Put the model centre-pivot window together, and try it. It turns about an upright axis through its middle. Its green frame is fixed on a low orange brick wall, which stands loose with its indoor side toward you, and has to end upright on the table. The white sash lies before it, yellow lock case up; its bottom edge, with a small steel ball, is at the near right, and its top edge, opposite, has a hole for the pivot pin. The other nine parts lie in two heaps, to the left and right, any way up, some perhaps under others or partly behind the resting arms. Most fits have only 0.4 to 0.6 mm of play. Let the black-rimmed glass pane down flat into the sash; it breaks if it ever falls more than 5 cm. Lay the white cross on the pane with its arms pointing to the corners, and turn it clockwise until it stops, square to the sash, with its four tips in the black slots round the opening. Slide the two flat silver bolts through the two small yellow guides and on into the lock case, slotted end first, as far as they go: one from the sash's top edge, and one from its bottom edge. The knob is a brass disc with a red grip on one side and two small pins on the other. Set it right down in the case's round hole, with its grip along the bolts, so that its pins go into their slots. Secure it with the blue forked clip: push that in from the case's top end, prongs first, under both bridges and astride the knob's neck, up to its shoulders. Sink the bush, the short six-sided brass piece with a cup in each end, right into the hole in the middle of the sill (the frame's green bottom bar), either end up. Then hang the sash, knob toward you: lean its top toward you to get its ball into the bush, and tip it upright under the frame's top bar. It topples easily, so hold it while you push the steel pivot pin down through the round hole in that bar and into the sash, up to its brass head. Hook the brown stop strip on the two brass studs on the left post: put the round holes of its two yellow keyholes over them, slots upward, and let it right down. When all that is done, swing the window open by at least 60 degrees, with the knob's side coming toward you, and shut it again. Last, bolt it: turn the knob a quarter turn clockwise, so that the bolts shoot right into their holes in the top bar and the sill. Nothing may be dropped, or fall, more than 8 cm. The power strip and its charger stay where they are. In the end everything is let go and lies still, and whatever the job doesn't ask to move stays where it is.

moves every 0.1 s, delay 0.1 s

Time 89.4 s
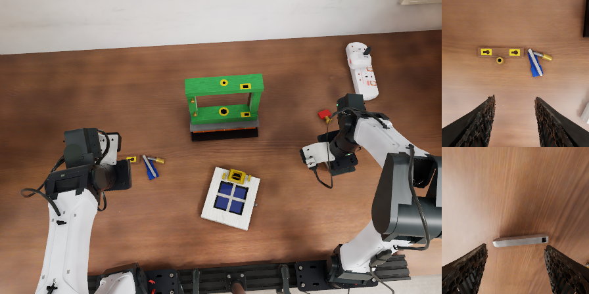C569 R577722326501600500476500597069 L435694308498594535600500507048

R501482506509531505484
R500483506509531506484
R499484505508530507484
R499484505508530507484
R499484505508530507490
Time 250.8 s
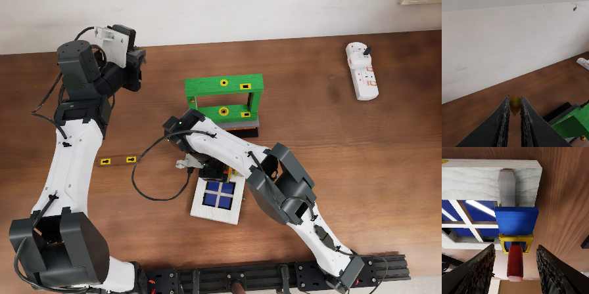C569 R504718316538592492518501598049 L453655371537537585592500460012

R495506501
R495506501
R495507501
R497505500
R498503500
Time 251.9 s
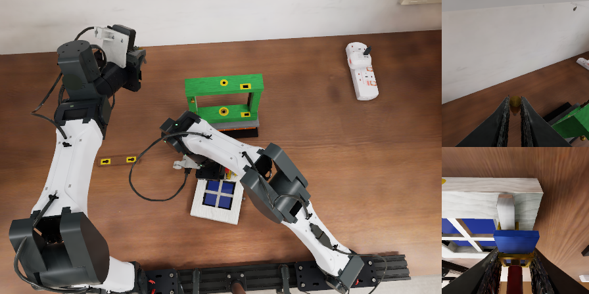C569 R502721316539592492518500598030 L453655371537537585592500460012

R500500500500500500470
R500500500500500500470
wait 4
R507488494 L512500494499503500490
R513477487499500500490 L524500489499505500490
R519467481 L532501485498507500490
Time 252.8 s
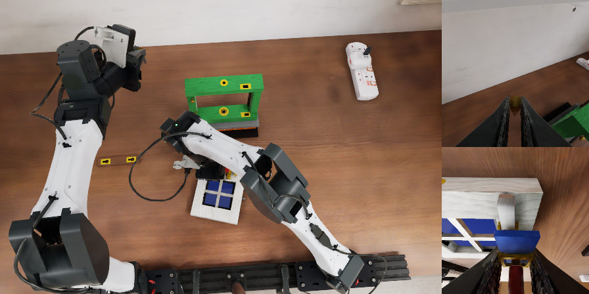C569 R502721316539592492518500598030 L454654370538537585591500459012

R521455480501500500490 L539498485499509500490
R521444481503500502490 L539498487499509500490
R520437483505500504490 L540497490499509500490
R517443490510500507490 L541498489499510500490
R515452495514501508490 L542497489499510500490
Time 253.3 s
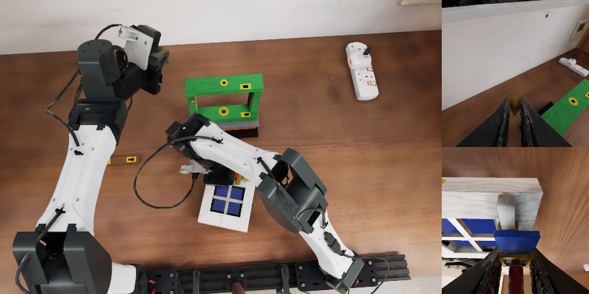C569 R509710310539592493519499598030 L470649366548535580586501448012

R513462498516501508490 L539495490500509500490
R511468500517501508490 L541496491499509500490
R511471502517502508490 L542498493499509501490
R511473502516502507490 L539500496499508501490
R510474504518503508490 L538501497499508501490
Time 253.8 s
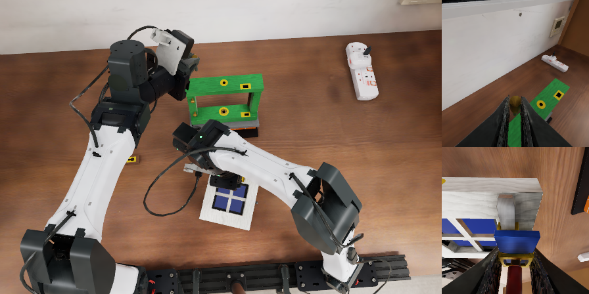C569 R510702310530595508522485597030 L486649361558536573578501438012

R509474507520503509490 L538504497498508501490
R508475506517503508490 L531507500497506501490
R509474507518504508490 L522521502496504501490
R508474509520505510490 L514532504496502501490
R508473510522506513490 L509535506496501502490
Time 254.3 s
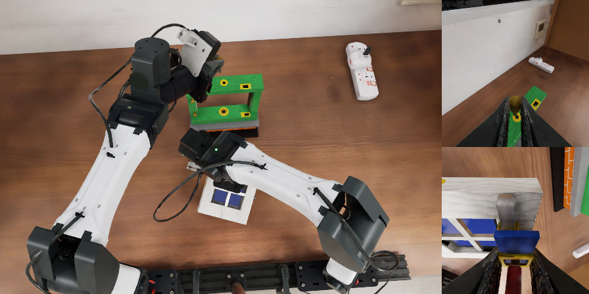C569 R511699312520594527528468591030 L500645358566534567571502429012

R509471510523507514490 L506540505494501502490
R510471510523509514490 L504537506494500502490
R511472510523510514490 L503532505494500502490
R512473510522510515490 L503529504494500502490
R513473510522511515490 L503528504494500502490
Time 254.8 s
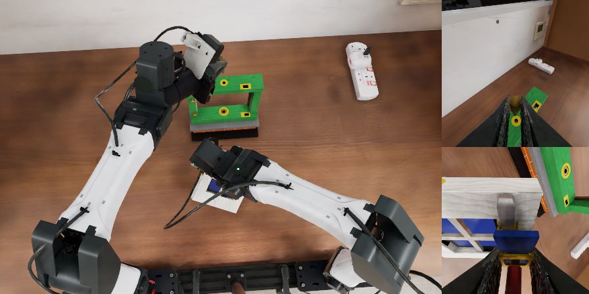C569 R511695316506587548542454578030 L501648358567533567570503429012

R513473510523511515490 L503528504494500502490
R512473510523511516490 L503528504494500502490
R513474510523512516490 L502524503495500502490
R514474510522513516490 L501514501497500501490
R514474511522513517490 L500504500
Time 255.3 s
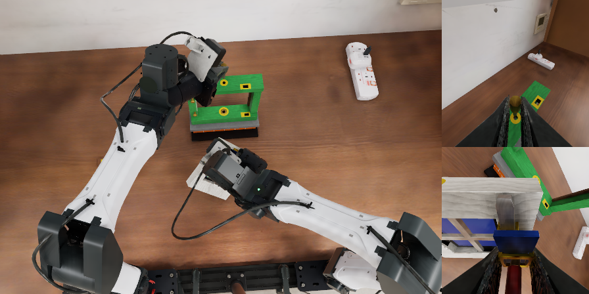C569 R511693319496574567559448562030 L502654359566537565570500428012

R514474511522513518490
R514474510522514518490
R515474509522514518490
R515475509521514518490
R516476509521515519490
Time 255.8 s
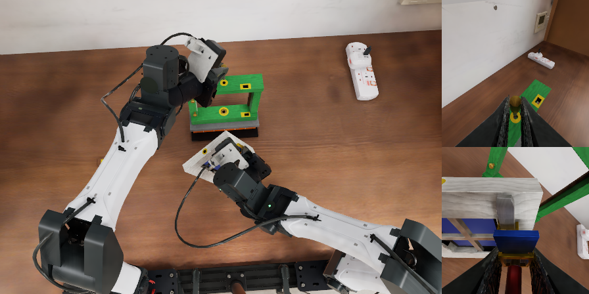C569 R512691323490555583576451542030 L502655359566537565570500428012

R516476509520515520490
R516478509518515520490
R517482508517515519490
R517487508515515519490
R518491507514515519490
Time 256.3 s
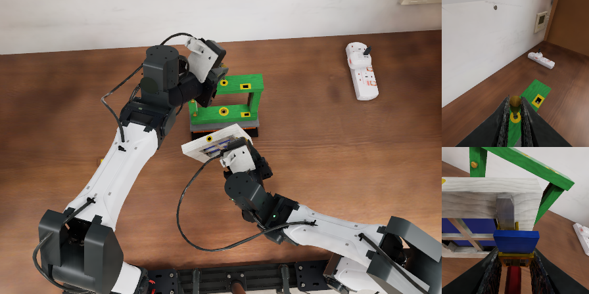C569 R513687326489532594591466522030 L502655359566537565570500428012

R519492507513516520490
R518491508513515520490
R518491508513515521490
R516493510510513517490
R515496511507510513490
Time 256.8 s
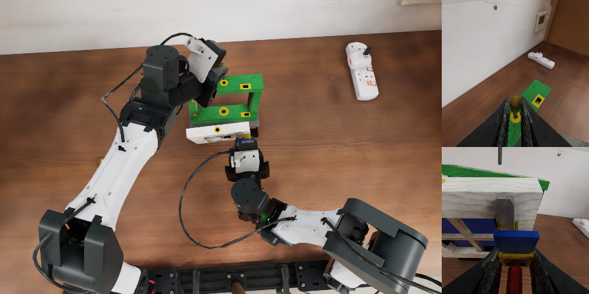C569 R515686330496514599599488506030 L502655359566537565570500428012

R513495512505508510490
R512491513505507510490
R510488510505506509490
R507485511505505509490
R506484512505504508490
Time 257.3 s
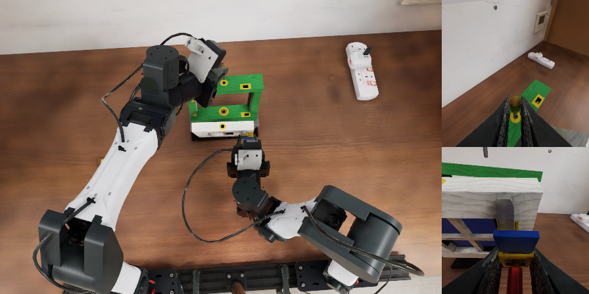C569 R517690332500511599600492500030 L502655359566537565570500428012

R505484514505504508490
R502482514505503508490
R500481511505502508490
R499480508505501508490
R499480507505501508490
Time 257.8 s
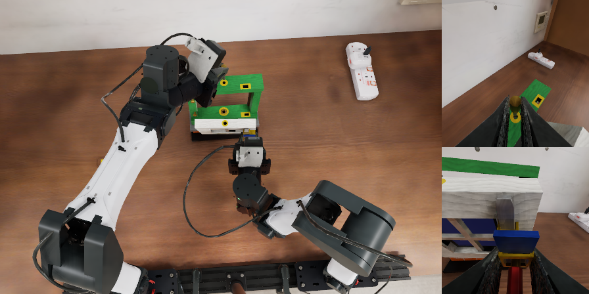C569 R518691335503511599600492498030 L502655359566537565570500428012

R499480507505501508490
R500480507505501508490
R500482506504501507490
R500487503503501505490
R500489501502500504490
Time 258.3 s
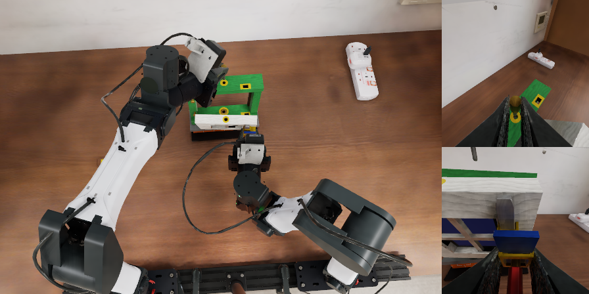C569 R518689336504509600600496497030 L502655359566537565570500428012

R500490500502500503490
R500491500502500503490
R500495500
hold
hold
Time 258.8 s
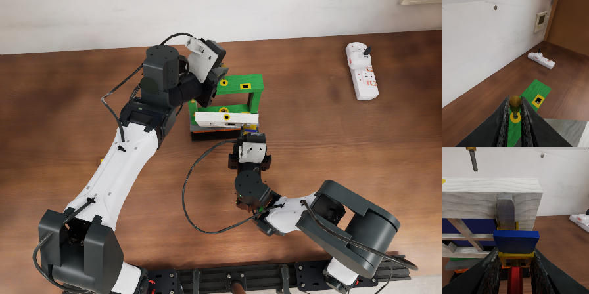C569 R518686336504507600600500496030 L502655359566537565570500428012

hold
R499500504
R499501508
R498503512
R497507513
R496512512498499497490
R495516510497499496490
R495518506496498495490
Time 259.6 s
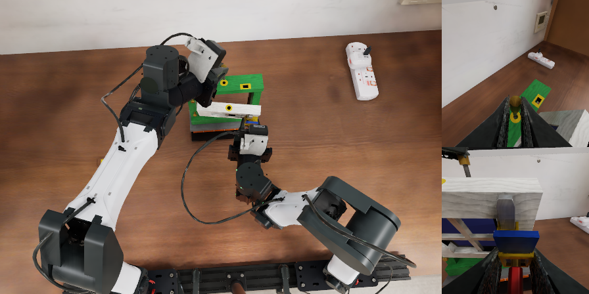C569 R518683341505504600600504494030 L502655359566537565570500428012

R495518506496498495490
R496519507496499495490
R496521508496499495490
R496522508496499495490
R497521505496499495490
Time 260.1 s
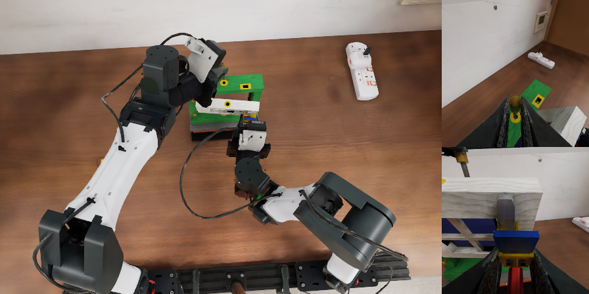C569 R517683344505504600600504495030 L502655359566537565570500428012

R497518503496498495490
R497516501497498496490
R497516501497499496490
R497516500497499496490
R498516501497499496490
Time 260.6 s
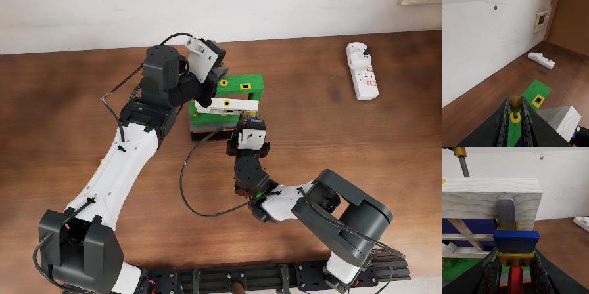C569 R517685344505505600600503495030 L502655359566537565570500428012

R498513500497499496490
R499508500498499497490
R500504500
R500503500
R500503499
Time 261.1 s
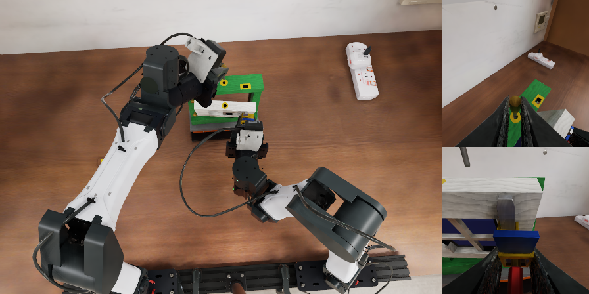C569 R516688345504507600600501496030 L502655359566537565570500428012

R501502500
hold
hold
hold
hold
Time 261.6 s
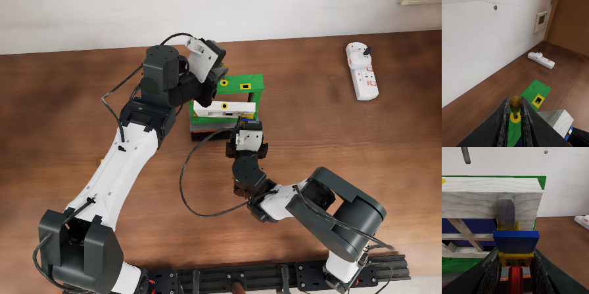C569 R516688345504507600600500496030 L502655359566537565570500428012

hold
R500501501
R499501503
R498502505499499500490
R497501506
R497498507500497501490
R497497507501497502490
R498498507501496501490
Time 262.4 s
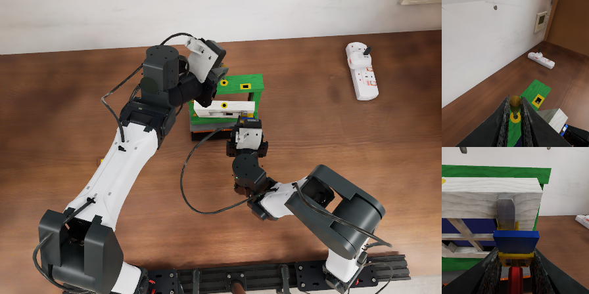C569 R517690346502509600600498498030 L502655359566537565570500428012

R499498507500495501490
R499497507501495501490
R499496507501494502490
R500496506501495501490
R500497505501495501490
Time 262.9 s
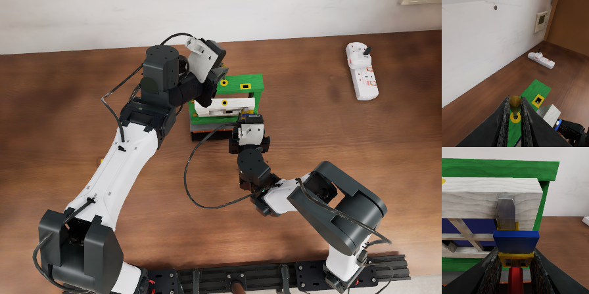C569 R517691349497510599600498503030 L502655359566537565570500428012

R499497504501495501490
R499498503501496501490
R499498501501497501490
R499498499
R500498499
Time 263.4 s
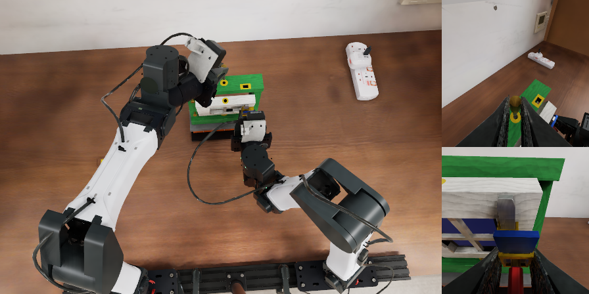C569 R517691351493511599600498507030 L502655359566537565570500428012

R500498499
R500498499
hold
hold
R501501498
